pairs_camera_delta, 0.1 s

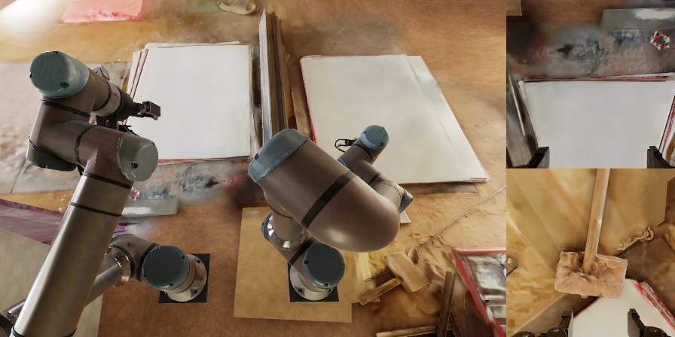R 387 32 1031, 11 40 91, -79 -52 33, 54. L -318 -146 732, 1 2 100, -100 2 1, 88. Camera 1069, -2 -51 -86

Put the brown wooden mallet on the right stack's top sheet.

R: position x=+13 y=+21 z=+31 rotation rx=-1.4 ry=+0.9 rz=+4.2 grip=+1
